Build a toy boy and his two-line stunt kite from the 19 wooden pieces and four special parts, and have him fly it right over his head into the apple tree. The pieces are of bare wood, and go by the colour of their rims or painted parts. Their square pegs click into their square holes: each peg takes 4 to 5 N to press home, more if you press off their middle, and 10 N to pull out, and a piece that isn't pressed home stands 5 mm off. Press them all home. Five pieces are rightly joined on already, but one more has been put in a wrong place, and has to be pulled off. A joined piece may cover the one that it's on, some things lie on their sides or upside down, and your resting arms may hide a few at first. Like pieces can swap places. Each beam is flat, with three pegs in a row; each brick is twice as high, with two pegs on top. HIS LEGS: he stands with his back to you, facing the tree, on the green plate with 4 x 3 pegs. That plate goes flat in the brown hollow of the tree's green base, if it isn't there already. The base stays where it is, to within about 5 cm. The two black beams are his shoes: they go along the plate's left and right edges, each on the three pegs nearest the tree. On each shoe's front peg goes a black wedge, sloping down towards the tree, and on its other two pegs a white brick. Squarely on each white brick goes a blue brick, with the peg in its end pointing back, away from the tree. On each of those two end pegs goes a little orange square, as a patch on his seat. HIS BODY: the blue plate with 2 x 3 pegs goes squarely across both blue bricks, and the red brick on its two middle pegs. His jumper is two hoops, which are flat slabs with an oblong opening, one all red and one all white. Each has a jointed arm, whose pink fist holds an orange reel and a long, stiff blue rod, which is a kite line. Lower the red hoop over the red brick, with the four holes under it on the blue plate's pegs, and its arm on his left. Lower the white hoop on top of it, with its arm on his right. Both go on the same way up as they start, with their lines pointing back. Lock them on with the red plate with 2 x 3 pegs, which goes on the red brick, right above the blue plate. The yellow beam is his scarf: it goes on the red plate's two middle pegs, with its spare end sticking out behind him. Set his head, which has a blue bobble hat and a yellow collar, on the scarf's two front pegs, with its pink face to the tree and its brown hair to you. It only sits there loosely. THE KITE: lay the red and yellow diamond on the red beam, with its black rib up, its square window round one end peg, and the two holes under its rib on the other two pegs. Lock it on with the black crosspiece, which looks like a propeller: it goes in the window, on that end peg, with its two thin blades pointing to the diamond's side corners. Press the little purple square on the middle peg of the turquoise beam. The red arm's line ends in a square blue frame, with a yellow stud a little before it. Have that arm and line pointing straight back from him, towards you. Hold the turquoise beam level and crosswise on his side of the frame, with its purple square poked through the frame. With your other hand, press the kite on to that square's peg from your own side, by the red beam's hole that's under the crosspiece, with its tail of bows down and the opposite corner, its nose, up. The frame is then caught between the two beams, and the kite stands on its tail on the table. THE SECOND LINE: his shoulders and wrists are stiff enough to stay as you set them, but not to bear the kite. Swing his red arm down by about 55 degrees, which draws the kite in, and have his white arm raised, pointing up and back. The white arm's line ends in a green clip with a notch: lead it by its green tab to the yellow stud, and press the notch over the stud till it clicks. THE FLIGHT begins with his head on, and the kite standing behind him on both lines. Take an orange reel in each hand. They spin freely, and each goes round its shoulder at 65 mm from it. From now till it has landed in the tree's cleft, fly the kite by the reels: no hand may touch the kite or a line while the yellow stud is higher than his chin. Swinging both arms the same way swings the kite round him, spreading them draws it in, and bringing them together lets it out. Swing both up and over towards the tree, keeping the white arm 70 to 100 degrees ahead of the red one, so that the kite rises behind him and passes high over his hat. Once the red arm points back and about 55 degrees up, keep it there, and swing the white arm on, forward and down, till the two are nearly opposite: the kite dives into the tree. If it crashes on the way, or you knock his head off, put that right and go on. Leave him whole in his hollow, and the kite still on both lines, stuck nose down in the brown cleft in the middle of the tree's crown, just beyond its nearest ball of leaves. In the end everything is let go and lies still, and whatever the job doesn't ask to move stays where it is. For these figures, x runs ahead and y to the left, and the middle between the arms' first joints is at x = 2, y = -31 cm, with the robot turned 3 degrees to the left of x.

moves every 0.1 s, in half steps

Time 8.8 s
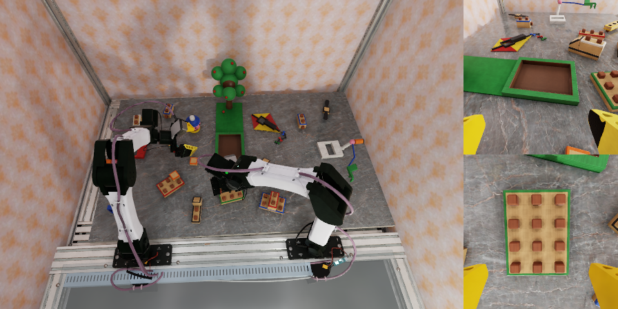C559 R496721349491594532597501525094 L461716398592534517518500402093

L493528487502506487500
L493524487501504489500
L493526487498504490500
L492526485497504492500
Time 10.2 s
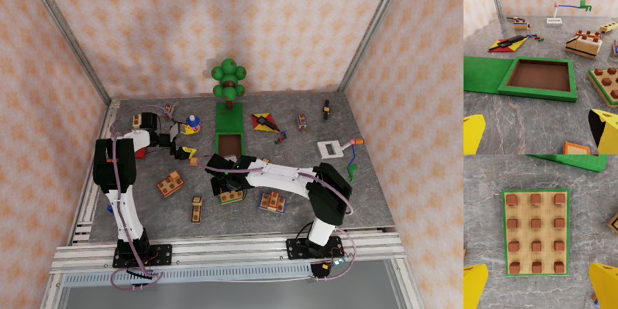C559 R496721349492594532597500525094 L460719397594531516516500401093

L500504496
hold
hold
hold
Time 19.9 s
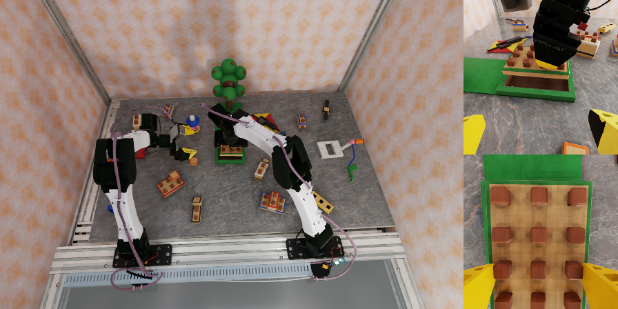C559 R497726398501595532600498501077 L460719396594529515516500401093

R486514506
R485508508504498504490
R483498512506498505490
R483494512506498505490
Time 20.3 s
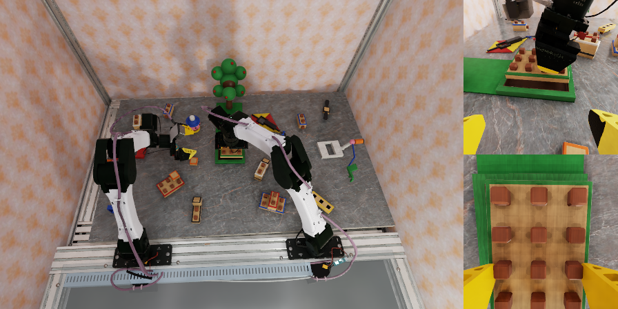C559 R497728398502595532600498501077 L460719396594529515516500401093

R484494510506498505490
R484494510504498504490
R484494510504498504490
R485494508504498504490
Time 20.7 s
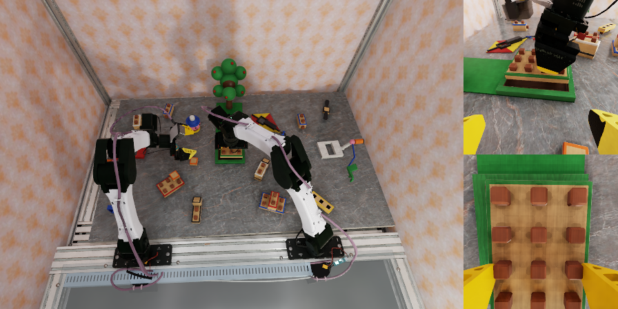C559 R497728398502595532600498501077 L460719396594529515516500401093

R484492510504498504490
R484490510506498505490
R484490510506498505490
R484490510506498505490
R484490510506498505490
R484490510506498505490
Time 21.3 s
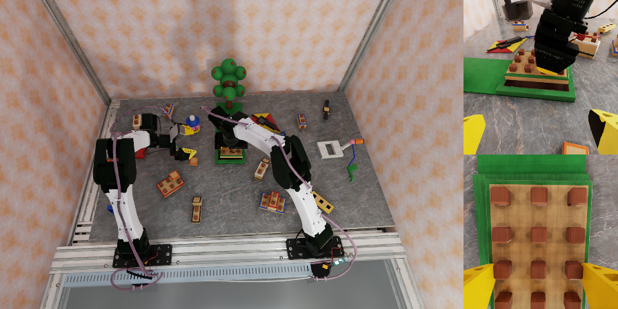C559 R496728398501595532600498501077 L460719396594529515516500401093

R487490509504498504490
R488492505
R489492504
R491492504
R491492504
R491492504
R491492504
R491492504
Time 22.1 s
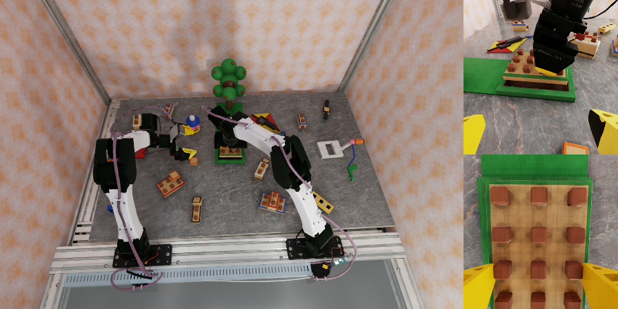C559 R496728398501595533600499501077 L460719396594529515516500401093

R491492504
R492492503
R496494500
R498496499
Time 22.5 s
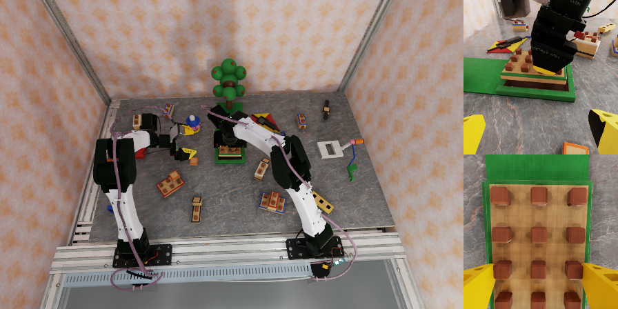C559 R495727399500594533600500501077 L460719396594529515516500401093

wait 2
R499504497
R497512492498498499490
R498518490
R503518490
R503518490
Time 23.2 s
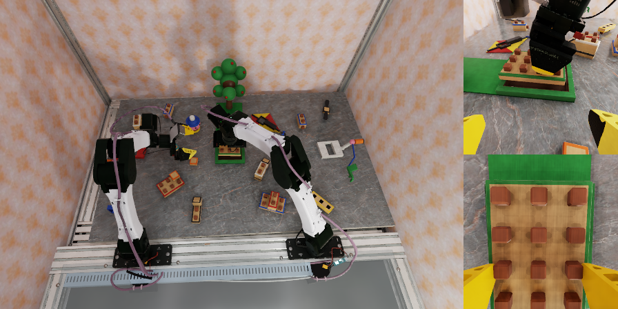C559 R495727400499594534600501501077 L460719396594529515516500401093

R504518488
R504516488
R505516489496498496490
R506516487496498496490
R506516487
R504516487
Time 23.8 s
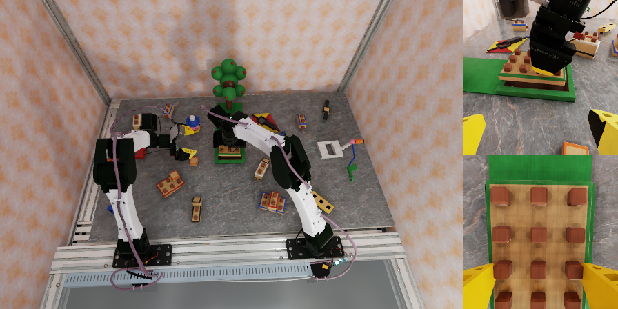C559 R495728400499594534600501502077 L460719396594529515516500401093

R506516487
R506516487
R506516487
R506516487
R506516487
R504514488
R502510492
R500506496
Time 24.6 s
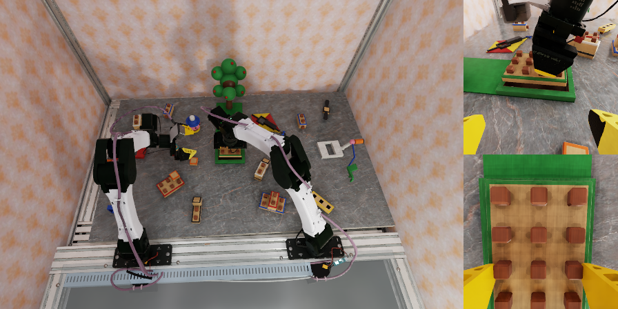C559 R496729399500594533600499502077 L460719396594529515516500401093

R500504496
R500504496
R500506496
R500506496
R500504496
R500504496
R501506494
R500506496
R500506496
R498504495
R498504495
R500504496
R500504496
R500504496
R500504496
R500504496
R500504496
R500504496
R497502496
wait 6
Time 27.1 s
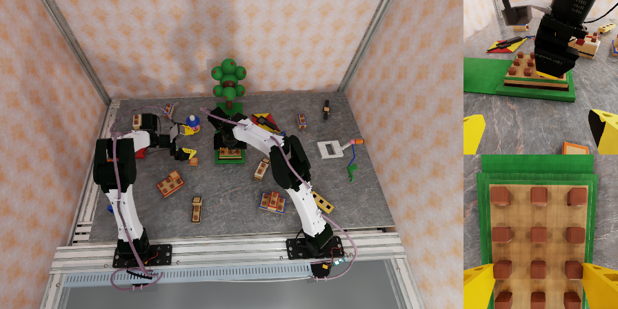C559 R495730398500595532600499502077 L460719396594529515516500401093

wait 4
R500500500
R500504500
R500508500
R500510500
R498514499
R499518497
R501518498
R501516498
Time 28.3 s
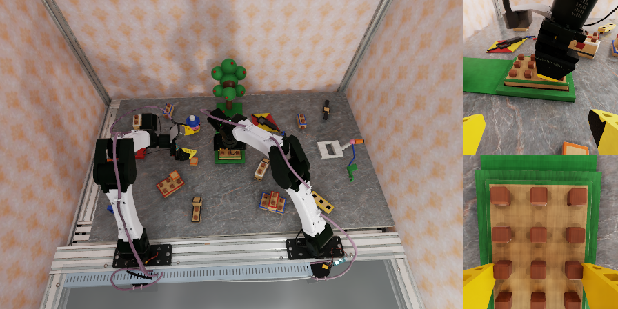C559 R495731398500595532600499503077 L460719396594529515516500401093

R500510500
R500510500
R501508498
R501508498
R501508498
R501510498
R503508499
R503508499
R503508499
R503508499
R503510499
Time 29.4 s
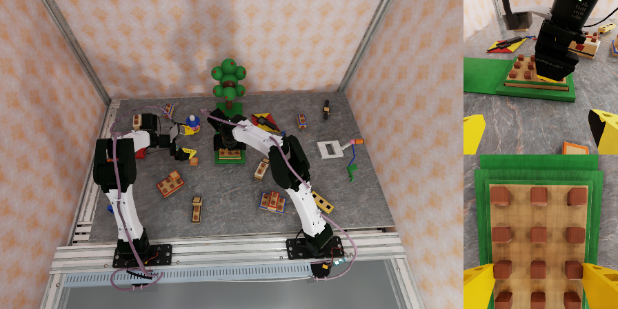C559 R495732398500595532600499503077 L460719396594529515516500401093

R503508499
hold
hold
hold
hold
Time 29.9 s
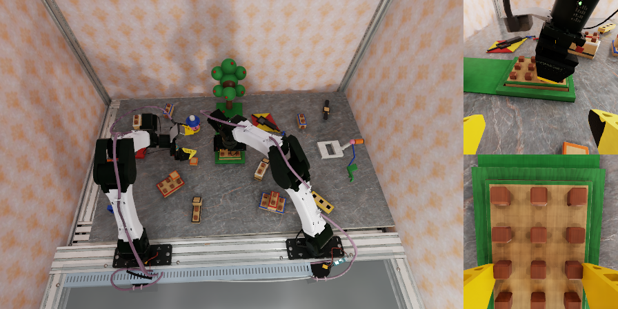C559 R495732398500595532600499503077 L460719396594529515516500401093

hold
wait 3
R500502500
R500506500502500501490
R500510500
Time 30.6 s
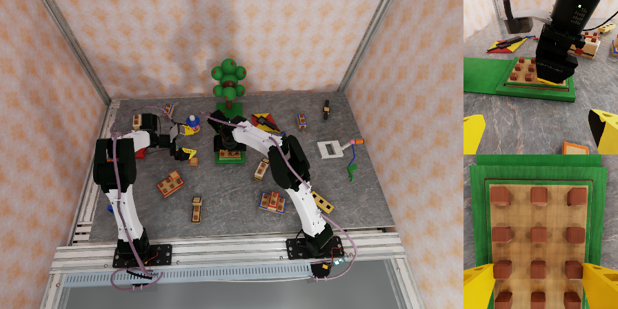C559 R495733398500595533600499503077 L460719396594529515516500401093

R500510500
R502510496
R504516491496500498490
R507522486495500497490
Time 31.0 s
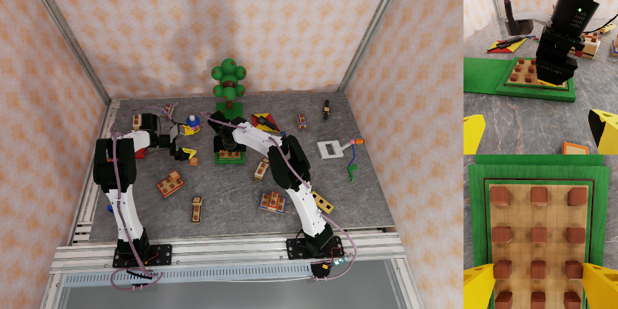C559 R495734398500594533600499503077 L460719396594529515516500401093

R509528482491500496490
R512534477487500494490
R513538473485498495490
R513538473485498495490
R513538473486498493490
R513538473486498493490
R510528480489500495490
R506520487493500496490
R505518489495500497490
R504516491
R504516491
R504516491
R504516491
R504516491
R504516491
R504516491
R504514491
R504514491
R504514491
R504514491
R504514491
R504514491
R504514491
R503506495498500499517
R500500500500500500517
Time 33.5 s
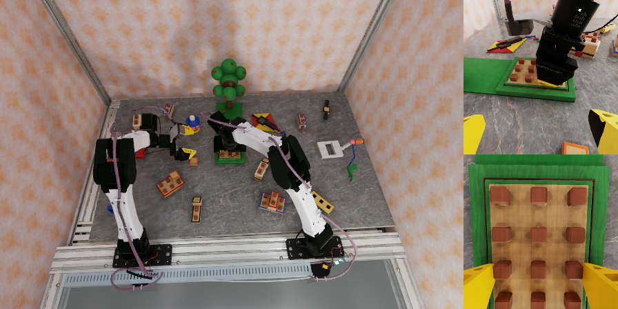C559 R495734398500594533600499503085 L460719396594529515516500401093

R500500500500500500515
R496496503
R495466502503500504500
R490436502506500505500
R490414502507500508500
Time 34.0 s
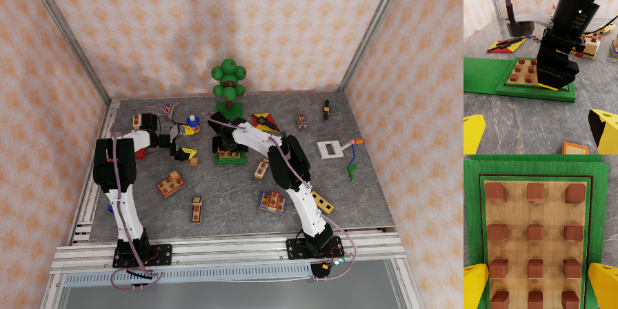C559 R496734397501595533600498503093 L460719396594529515516500401093

R489396499511498510500
R490384497512496513500
R495384497520488519500
R496382500528482525500
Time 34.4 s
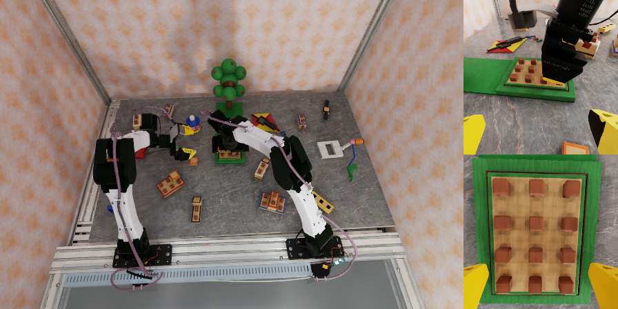C559 R496730395499595532600499505093 L460719396594529515516500401093

R500388500535474529500
R495398511542470532500
R492402516547466535500
R490400520551466537500
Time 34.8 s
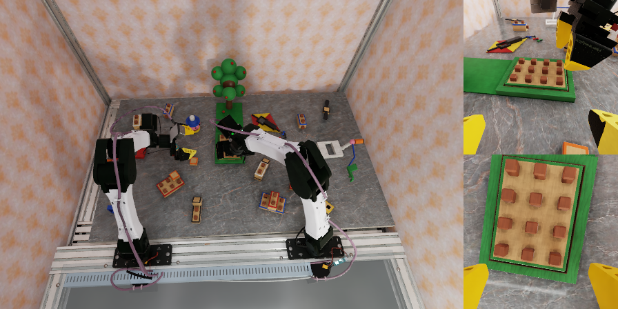C559 R499727388487592538598506519093 L460719396594529515516500401093

R493396523556466537500 L520482487490498506460
R496390527560468537500 L539464475480498513460
R488394532551476532500 L537464476482496513470
R490400529554476531500 L548458461475496519489
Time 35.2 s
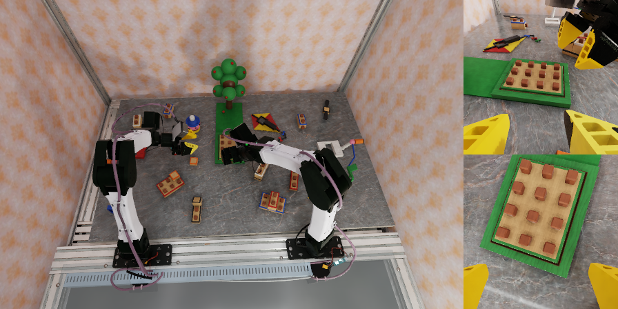C559 R502724385473584547593511534093 L464716394593534514516496401047

R494406521556474530500 L550468453465492521494
R510416503560472528500 L552476441455488527500
R511408501564472529500 L552480432452486530500
R509404500568472529500 L546480427451482531500
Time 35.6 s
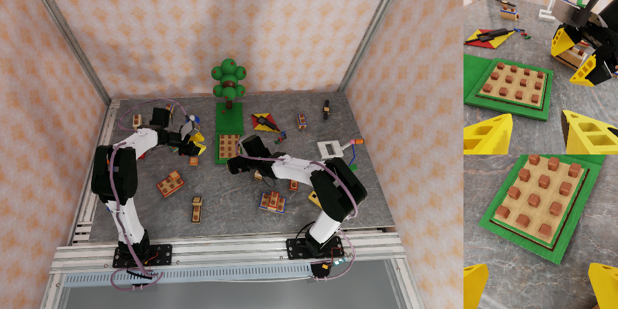C559 R507727379462575554588511547093 L472710387589545510520482404044

R510406498571472529500 L537482425451478531500
R511408492572472527500 L528484420452476534500
R518418482568474525500 L525486419454474535500
R508422493553480520500 L518486415457472537500
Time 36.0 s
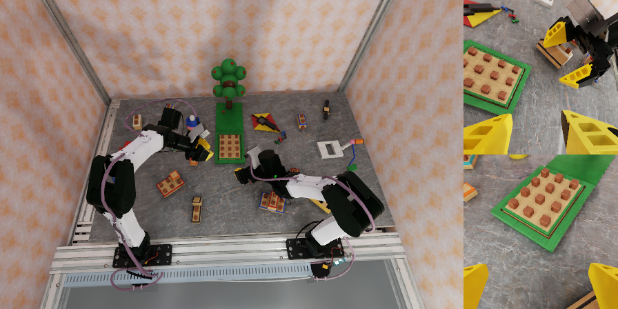C559 R513725373451558565581503559093 L479706376581559506531466411044

R495426506538486517500 L511486410459470538500
R482428518526490515500 L502486407462466539500
R484430519523494516500 L494486408464464540500
R488432521523498516500 L486490408467462539500
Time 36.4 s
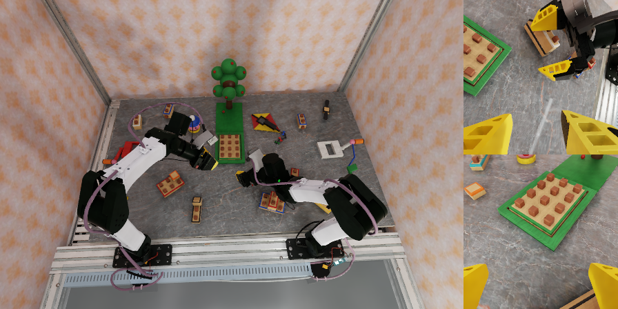C559 R513725371447555564578502563093 L482702362570571504547458422044

R489432521521498515500 L480494410471460541500
R489434521522498513500 L473510415472458542500
R491434522522498513500 L471522423477456542500
R491434522522500513500 L466536434479454541500
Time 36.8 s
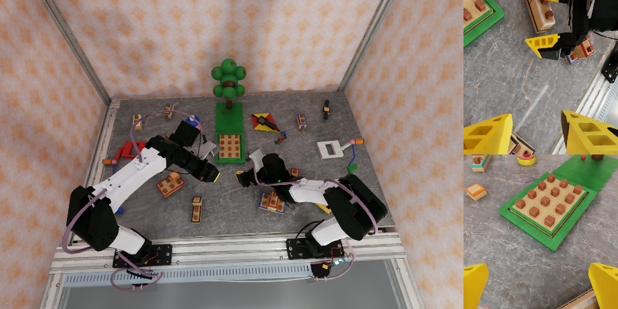C559 R513725371447555564578502563093 L482701350558581504563458434044

R491434522522500513500 L464542442484454541500
R491434522522500513500 L462540450490452542500
R491434522522500513500 L461536454496452540500
R491434522522500513500 L456530458501450538500
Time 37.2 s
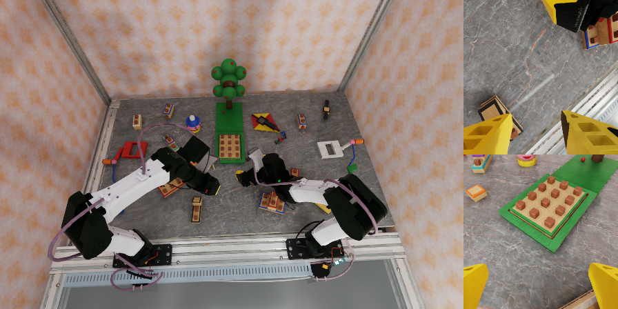C559 R512724372446553565578501563093 L479708338539592505582468453044

R492438521521500512500 L450528462506448537500
R494448517517500511500 L446524469513446536500
R496464513510500507500 L443522471517446533500
R498482508 L441518480523446529500
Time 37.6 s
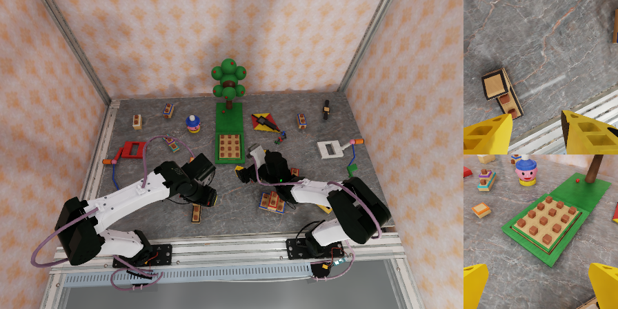C559 R512718373444546569578500563093 L474713330524596513594481470044

R497490505 L439514483529446528500
R497490505 L442514491530450526500
R496490504 L445516499531454522500
R496490504 L454510508527464518500
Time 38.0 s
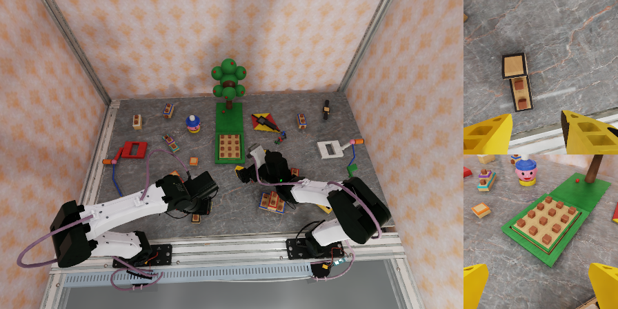C559 R512718374444546569578500563093 L469716326512596524599492486044

R497490505 L462510513522474513500
R497490505 L475508519518482509500
R496490504 L479510516516488508500
R496490504 L485510517514492507500
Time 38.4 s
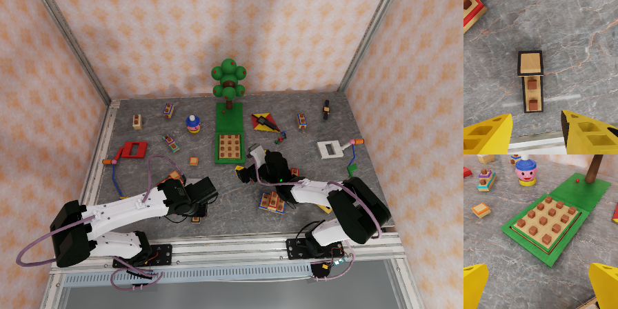C559 R512718374444546569578500563093 L465719325504596527600497495044

R497490505 L489510517515494505500
R497490505 L495512520515496505500
R496490504 L495512520515496505500
R496490504 L496506521513496504500
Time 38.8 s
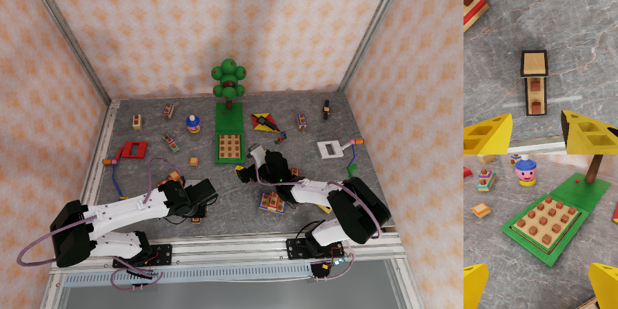C559 R512718374444546569578500563093 L464721326503596528600498496044

R496490504 L497502519513498504500
R496490504 L496500518513498504500
R496490504 L494502517513498506500
R496490504 L494502517513498506500
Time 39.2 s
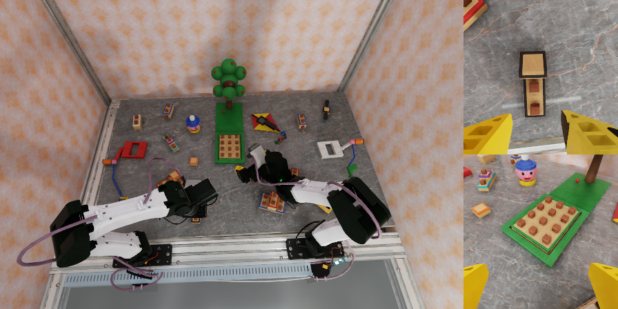C559 R512718374444546569578500563093 L465721326504596529600497496044

R496490504 L494500517513498506500
R497490505 L494500517513498506500
R498494504 L494500517513498506500
L494500517513498506500
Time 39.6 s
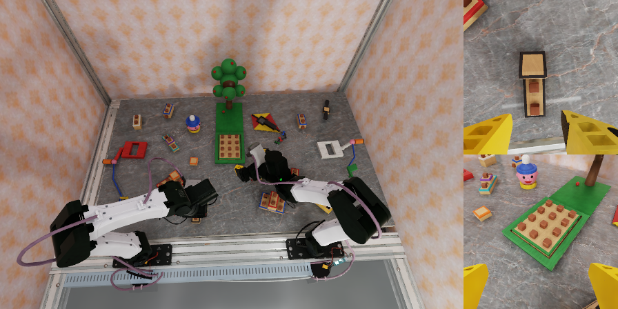C559 R511717374443545569577500563093 L465721326504596529600497496044

L494500517513498506500
L494500513511498505500
L496502509509498504500
L497502505
